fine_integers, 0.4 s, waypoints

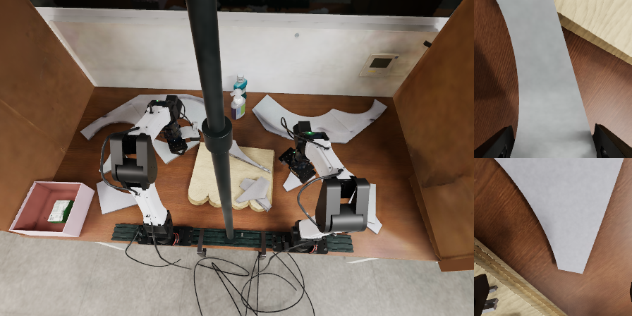R 255 -232 92, 2 0 -100, -74 -67 -2, 94. L 344 243 92, 0 1 -100, -91 -42 0, 55. Camera -147 -30 916, 48 3 -87, 5 -100 -1
25541,-23211,9227,-28605,12745,-313,9435,34378,24252,9208,-26370,16943,34,5529

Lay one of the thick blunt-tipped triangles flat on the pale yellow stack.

25915,-25008,4883,-29205,11554,10,9540,22738,9176,9475,-26886,16283,-788,1472
